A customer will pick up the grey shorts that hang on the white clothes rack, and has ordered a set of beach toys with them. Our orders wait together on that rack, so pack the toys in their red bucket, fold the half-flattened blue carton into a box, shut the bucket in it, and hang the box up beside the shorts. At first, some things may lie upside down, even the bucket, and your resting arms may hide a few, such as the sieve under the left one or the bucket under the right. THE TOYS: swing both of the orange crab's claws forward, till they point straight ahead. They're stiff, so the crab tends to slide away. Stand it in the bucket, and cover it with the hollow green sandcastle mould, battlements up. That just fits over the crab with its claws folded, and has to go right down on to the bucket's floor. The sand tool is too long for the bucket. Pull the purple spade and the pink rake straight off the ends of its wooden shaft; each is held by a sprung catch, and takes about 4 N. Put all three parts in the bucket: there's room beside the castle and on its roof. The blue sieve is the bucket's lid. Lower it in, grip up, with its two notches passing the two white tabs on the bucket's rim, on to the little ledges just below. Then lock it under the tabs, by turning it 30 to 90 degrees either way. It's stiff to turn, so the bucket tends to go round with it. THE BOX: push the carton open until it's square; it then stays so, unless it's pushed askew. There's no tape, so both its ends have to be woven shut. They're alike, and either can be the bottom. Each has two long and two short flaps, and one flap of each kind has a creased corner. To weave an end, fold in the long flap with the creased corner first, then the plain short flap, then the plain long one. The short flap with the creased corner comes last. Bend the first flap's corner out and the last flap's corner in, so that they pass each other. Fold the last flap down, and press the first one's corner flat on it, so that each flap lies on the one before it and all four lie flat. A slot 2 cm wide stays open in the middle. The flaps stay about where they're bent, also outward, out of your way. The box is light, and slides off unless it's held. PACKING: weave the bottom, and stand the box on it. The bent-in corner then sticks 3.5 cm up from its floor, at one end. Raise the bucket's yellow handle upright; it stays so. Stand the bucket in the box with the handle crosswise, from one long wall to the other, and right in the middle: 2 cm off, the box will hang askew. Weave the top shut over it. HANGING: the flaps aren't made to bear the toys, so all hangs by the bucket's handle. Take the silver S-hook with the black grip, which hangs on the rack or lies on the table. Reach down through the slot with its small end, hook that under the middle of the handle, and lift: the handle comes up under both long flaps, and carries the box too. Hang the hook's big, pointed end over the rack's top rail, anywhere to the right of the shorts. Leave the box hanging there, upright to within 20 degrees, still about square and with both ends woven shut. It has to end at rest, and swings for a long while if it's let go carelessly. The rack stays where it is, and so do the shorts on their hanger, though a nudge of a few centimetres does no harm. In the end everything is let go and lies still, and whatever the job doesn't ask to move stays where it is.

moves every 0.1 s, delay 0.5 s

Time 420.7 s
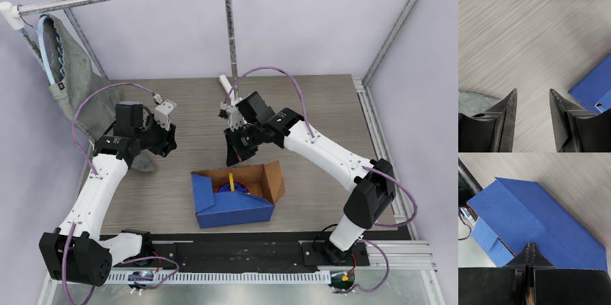C560 R494685354435575509561545565000 L450686371544565562582499443035

R543500475497498498500
R537502478497498499500
R537499483504496504500
R537499486509493508500
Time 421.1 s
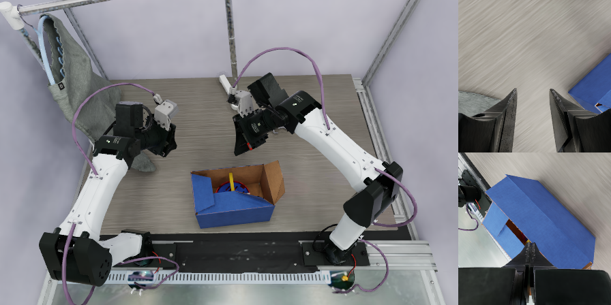C560 R502675355434575508561546565000 L450686371544565562582499443035

R541502481509492509500
R540498480510491510500
R532499479507490509500
R532501478507489509500
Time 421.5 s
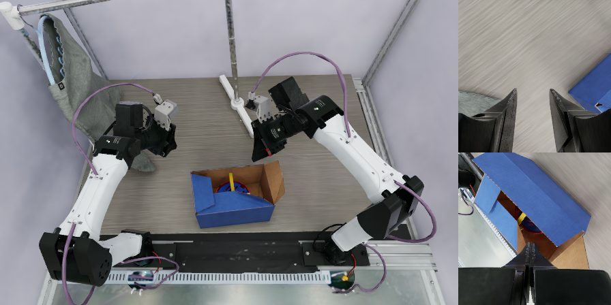C560 R514675350435576507561546565000 L450686371544565562582499443035

R535503477507489509500
R528503479505490508500
R528506478506489509500
R527510477507487511500
